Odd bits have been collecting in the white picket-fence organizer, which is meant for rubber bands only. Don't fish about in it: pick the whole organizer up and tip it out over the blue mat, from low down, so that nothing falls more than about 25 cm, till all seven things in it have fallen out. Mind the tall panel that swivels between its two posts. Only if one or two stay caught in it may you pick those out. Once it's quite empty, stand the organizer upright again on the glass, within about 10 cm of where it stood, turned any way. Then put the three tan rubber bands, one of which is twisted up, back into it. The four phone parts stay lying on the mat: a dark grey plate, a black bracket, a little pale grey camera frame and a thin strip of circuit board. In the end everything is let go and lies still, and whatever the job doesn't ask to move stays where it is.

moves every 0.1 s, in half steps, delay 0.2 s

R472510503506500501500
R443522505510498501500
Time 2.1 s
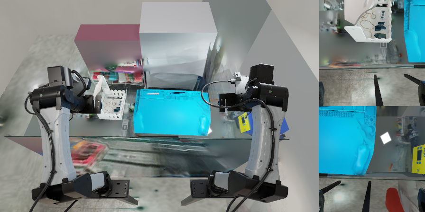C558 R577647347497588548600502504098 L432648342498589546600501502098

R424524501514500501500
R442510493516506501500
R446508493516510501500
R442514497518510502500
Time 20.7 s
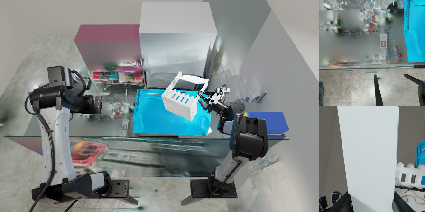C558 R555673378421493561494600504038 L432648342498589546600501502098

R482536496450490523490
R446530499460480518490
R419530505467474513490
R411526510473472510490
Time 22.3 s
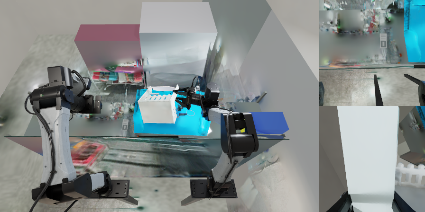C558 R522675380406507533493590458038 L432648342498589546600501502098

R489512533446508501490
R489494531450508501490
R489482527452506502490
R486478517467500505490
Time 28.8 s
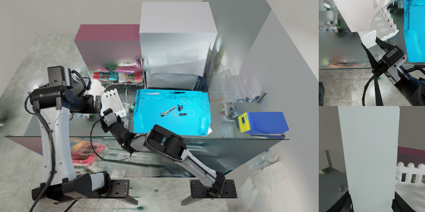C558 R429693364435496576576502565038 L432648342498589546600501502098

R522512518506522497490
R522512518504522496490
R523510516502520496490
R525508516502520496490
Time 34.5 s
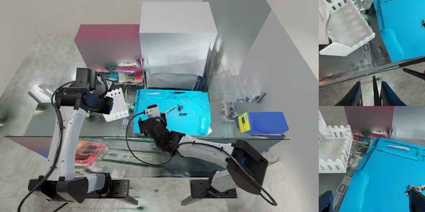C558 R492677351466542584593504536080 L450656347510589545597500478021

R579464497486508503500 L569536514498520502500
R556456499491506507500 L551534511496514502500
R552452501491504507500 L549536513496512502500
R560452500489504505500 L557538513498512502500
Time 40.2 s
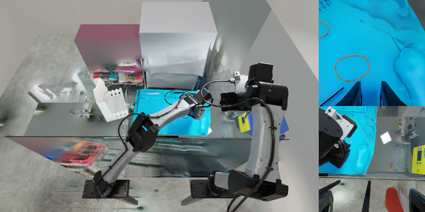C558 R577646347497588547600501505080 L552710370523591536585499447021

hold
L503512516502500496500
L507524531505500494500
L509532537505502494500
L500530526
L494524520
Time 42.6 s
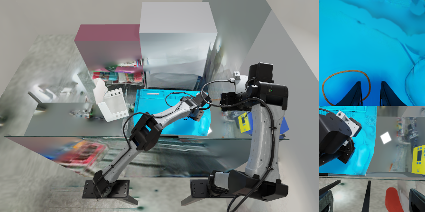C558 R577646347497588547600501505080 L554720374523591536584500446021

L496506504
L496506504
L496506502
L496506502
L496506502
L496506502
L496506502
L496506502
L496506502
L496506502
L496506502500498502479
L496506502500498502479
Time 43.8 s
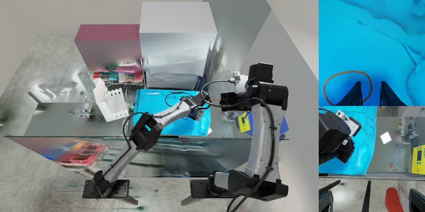C558 R577646347497588547600501505080 L554720374524591535584499446021

L505506494498502498495
L509504491
L507506491
L507506491
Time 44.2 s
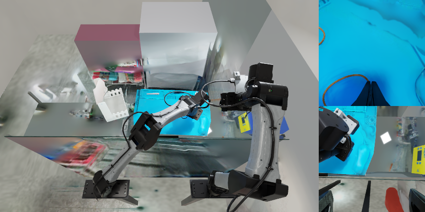C558 R577646347497588547600501505080 L552720375522591536585500447002

L511482493500502496499
L513460495505502492499
L494420497505506492499
L474382500505510492499
L446376501502516498499
L434372502500520502499
L436376498498524502499
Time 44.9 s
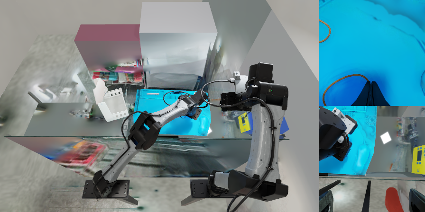C558 R577646347497588547600501505080 L548719376519592534585502447002

L465394489500524498499
L471398487500526496499
L461396484498528498499
L447390487496528500499
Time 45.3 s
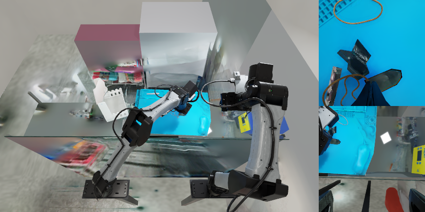C558 R577646347497588547600501505080 L534713378512595528581507442002

L466390497503522494499
L468388501505524494499
L464386497502526496499
L452386496500528498499
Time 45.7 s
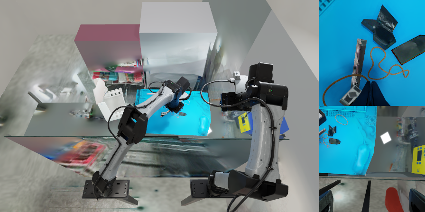C558 R577646347497588547600501505080 L520710377503598518575509434002

L470392503507522493499
L468400501507522493499
L460400496504524496499
L444396495502524498499
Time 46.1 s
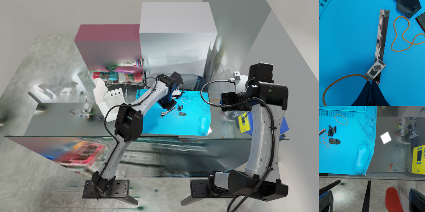C558 R577646347497588547600501505080 L510707377498599511569510428002

L461398504509520495499
L457406504511520495499
L454410500508522497499
L436412494506522503499
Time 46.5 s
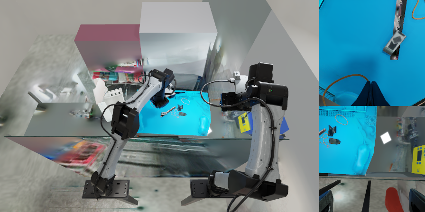C558 R577646347497588547600501505080 L499704377493600504563508423002

L448420495506518501499
L444428495506518503499
L441434490504520504499
L429434489503520506499
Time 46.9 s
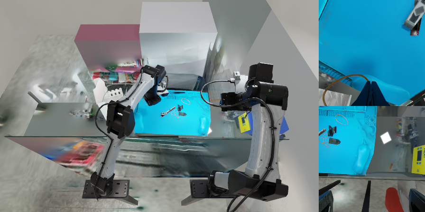C558 R577646347497588547600501505080 L489701379489599502558508419002

L445434491506518503499
L443434491506518503499
L439434488504520504499
L427436489501520506499
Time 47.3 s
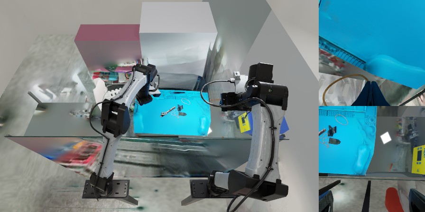C558 R577646347497588547600501505080 L476700379483598498552508415002

L445436491506516505499
L444438493506518505499
L441438490503520506499
L432438492503520508499
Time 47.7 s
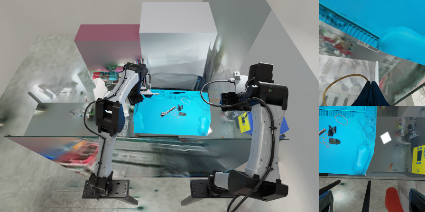C558 R577646347497588547600501505080 L463700379477597495547506412002

L443440491505516507499
L453438492506516505499
L465438493506516505499
L469440493508514503499
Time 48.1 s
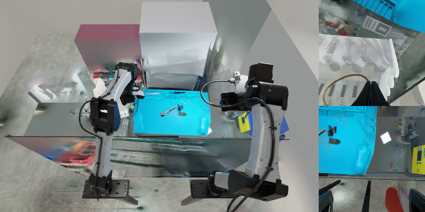C558 R577646347497588547600501505080 L453700379472596492542505410002

L472440493508512503499
L478442494508510501499
L486440497510510499499
L490442495510510499499
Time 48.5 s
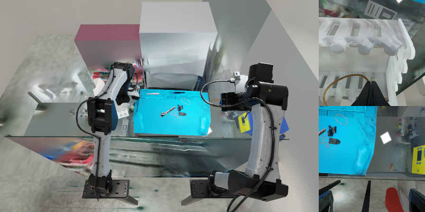C558 R577646347497588547600501505080 L445699379467594490538503408002

L493442493510508499499
L493442493510508499499
L492442495510506499499
L497444494512506499499
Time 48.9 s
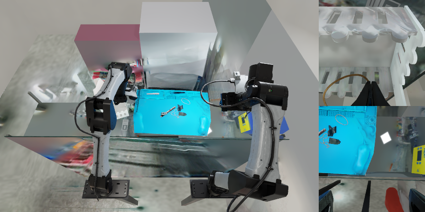C558 R577646347497588547600501505080 L442699379466593490536503407002

L503444494512506497499
L509444495512506497499
L510442497513504495499
L510442497514504495499
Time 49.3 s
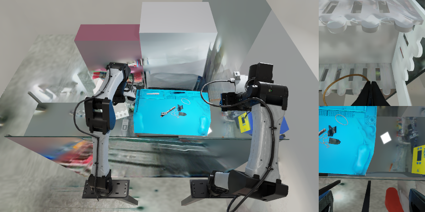C558 R577646347497588547600501505080 L440699379464593489534502406002

L510442499514502495499
L510446497514502495499
L510460499510502497499
L510478497
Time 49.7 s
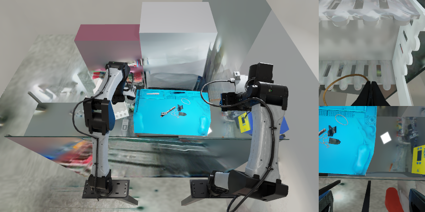C558 R577646347497588547600501505080 L440695379465593493534506406002

L508496497
L506502499
L506502499
L504502500
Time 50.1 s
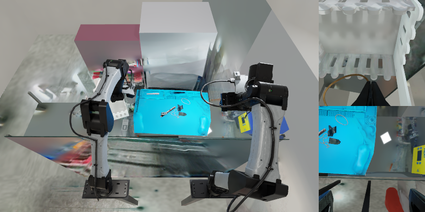C558 R577646347497588547600501505080 L440692379465594496534508406002

L504502500
L504502500
hold
hold
hold
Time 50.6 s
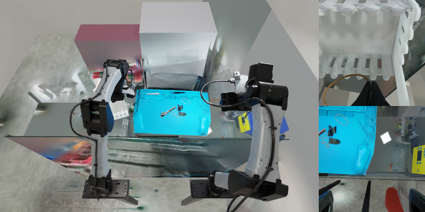C558 R577646347497588547600501505080 L441692379465594495533508406002

hold
L504532496496502498499
L507560493492506495499
L507560489490506495499
L505554488492506497499
L504552496
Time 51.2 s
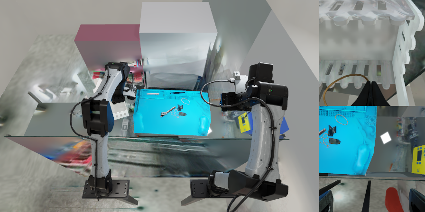C558 R577646347497588547600501505080 L441697378466594494532505406002

L503552494
L503544494
L503536494
L500532496
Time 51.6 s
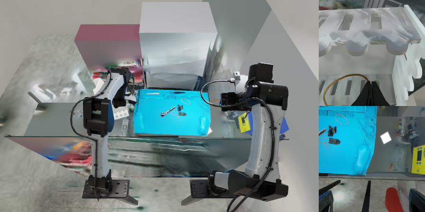C558 R577646347497588547600501505080 L442705378466594493531504405002

L500528496
L500526496
L500528496
L500528496
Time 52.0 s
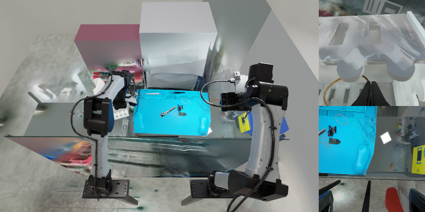C558 R577646347497588547600501505080 L442709377466594493531504405002

L500528496
L500524496
L500520496
L500518496
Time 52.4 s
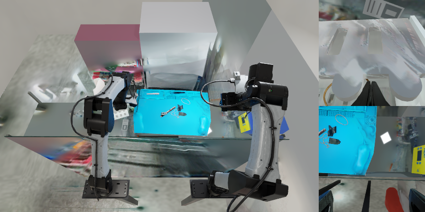C558 R577646347497588547600501505080 L442711378466594494531505405002

L500518496
L500518496
L500518496
L500516496
L500514496
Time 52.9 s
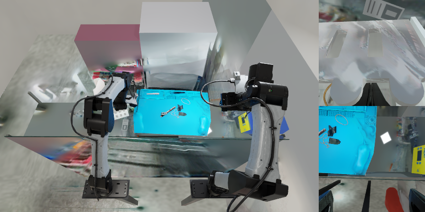C558 R577646347497588547600501505080 L442712378467594494531505405002

L500512498
L500510498
L500508498
hold
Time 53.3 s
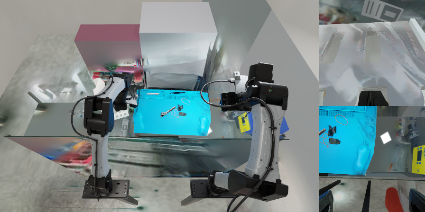C558 R577646347497588547600501505080 L442713377467594493530504405002

hold
hold
L500500500500500500517
L500500500500500500517
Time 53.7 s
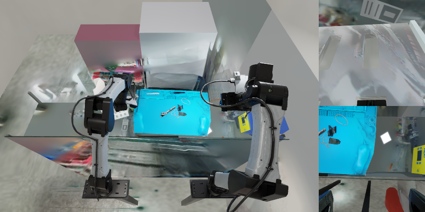C558 R577646347497588547600501505080 L442714377467594492530503405002

L500500500500500500512
hold
hold
hold
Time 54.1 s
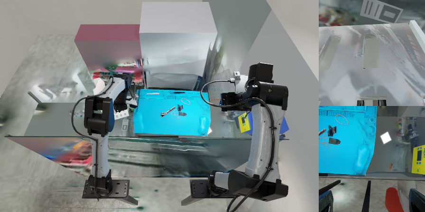C558 R577646347497588547600501505080 L442714377467594492530503405018

L500452500503500488500
L502402500506502476500
L541382512513504463500
L573372531524504456500
L596400531526502458500
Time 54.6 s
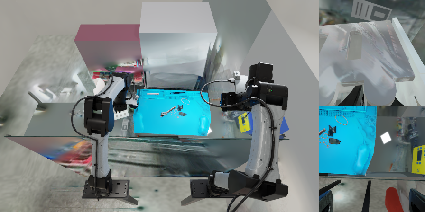C558 R577646347497588547600501505080 L443710375472595488529497404018

L602434524521502464500
L605456516515502467500
L579460515514498475500
L575462519514496475500
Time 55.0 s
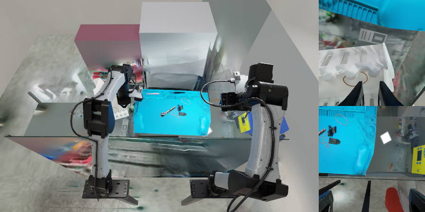C558 R577646347497588547600501505080 L456701378489599495526498403018

L578468521512494475500
L592470523513496473500
L579476519510496477500
L577488515508496477500
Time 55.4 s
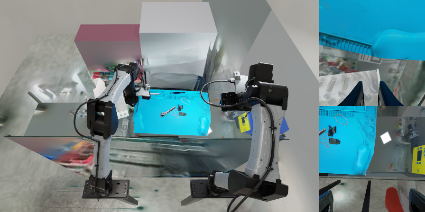C558 R577646347497588547600501505080 L470699380501600500524500403018

L581490520508494475500
L591490518507494472500
L575488513504496478500
L577490515506496476500
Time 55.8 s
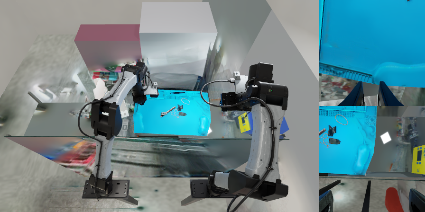C558 R577646347497588547600501505080 L481700382510599503523501403018

L581490520509496473500
L591492518507496470500
L574496507502496476500
L574500507502498474500
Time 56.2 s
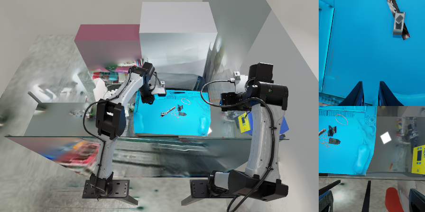C558 R577646347497588547600501505080 L493701384521597507523502403018

L577502511503498472500
L584512506501498470500
L569516496496498478500
L569518492494498475500
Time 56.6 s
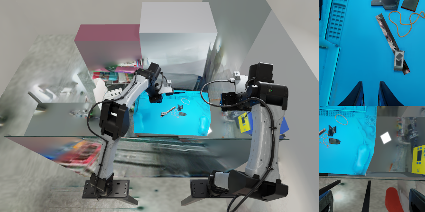C558 R577646347497588547600501505080 L506702387534593512522504402018

L574518501496498474500
L580520501497498472500
L565520494494500477500
L555516491494500479500
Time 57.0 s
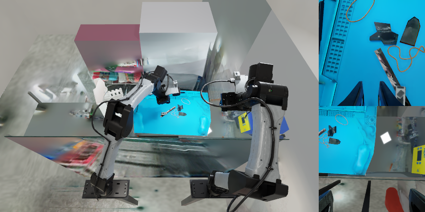C558 R577646347497588547600501505080 L518706389546588514521505402018

L549510496496498482500
L544508498496498482500
L539510496493498485500
L531510495493498487500
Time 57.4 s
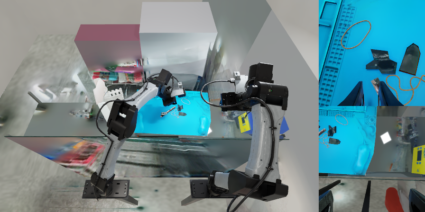C558 R577646347497588547600501505080 L528709389554583515520504402018

L526506496495498489500
L522502498495498489500
L520502498495500491500
L520504498495500491500
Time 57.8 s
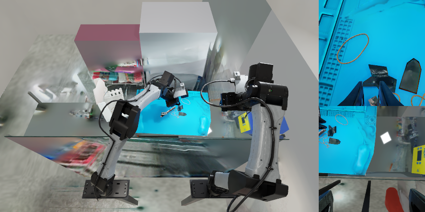C558 R577646347497588547600501505080 L533711389559579515520503402018

L522502500497500492500
L520494502499498492500
L514490501499498492500
L508490501499498494500
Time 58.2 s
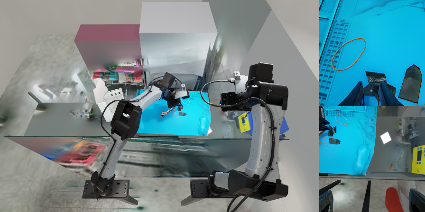C558 R577646347497588547600501505080 L535713389561578514520502402018

L504492498
L502492498
L504492498
L502492500
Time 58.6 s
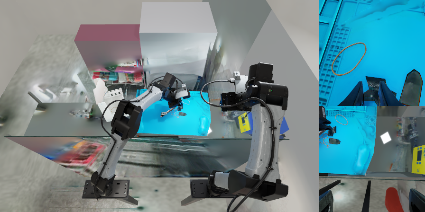C558 R577646347497588547600501505080 L536713389562577514520502402018

L502494500
L502494500
L500494502
L500496502
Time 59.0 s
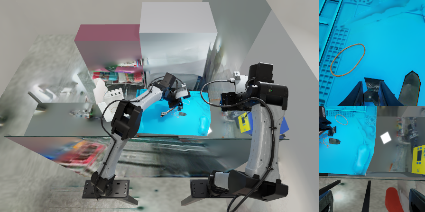C558 R577646347497588547600501505080 L537712389563577513521500402018

L500496502
L500496502
L500496502
L500496502
L500496502
L500496502
L500496502
L525500512502498498500
L550504523504494496500
L546506520504494498500
L548516519502492500500
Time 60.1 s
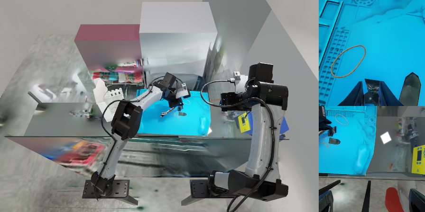C558 R577646347497588547600501505080 L539711391564575515521501402018

L544520524502490502500
L541518530502490502500
L524518518500492504500
L509526509497492506500
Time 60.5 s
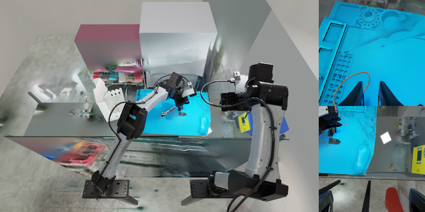C558 R577646347497588547600501505080 L548712393566573517523502403018

L499532506497494506500
L497534506497494506500
L498538504497496508500
L496540504497496508500
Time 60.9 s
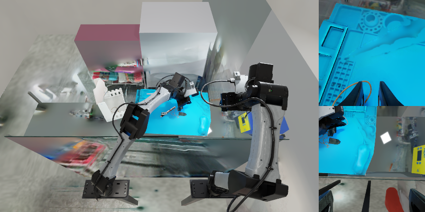C558 R577646347497588547600501505080 L549713393565574517524501403018

L496540504497496508500
L498536504497498508500
L498536502497498506500
L498530504497498506500
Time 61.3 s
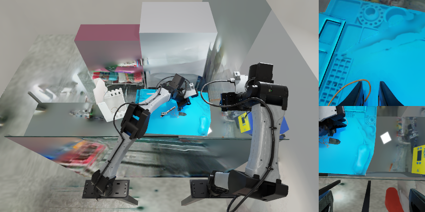C558 R577646347497588547600501505080 L549716393564575516525500403018

L498522504
L498518504
L498516504
L498514504
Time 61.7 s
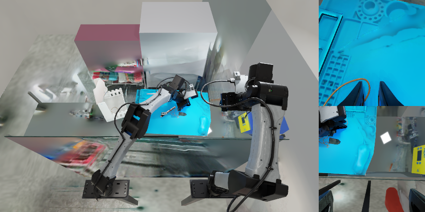C558 R577646347497588547600501505080 L549719393564576515525499403018

L498514504
L498512504
L500508504
L500506502
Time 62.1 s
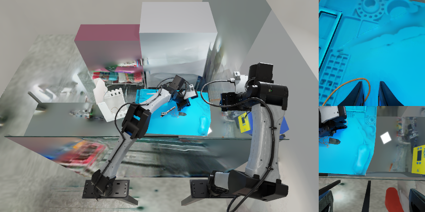C558 R577646347497588547600501505080 L549720393563576515525499403018

L500506502
L500504500
L500504500
L500504500
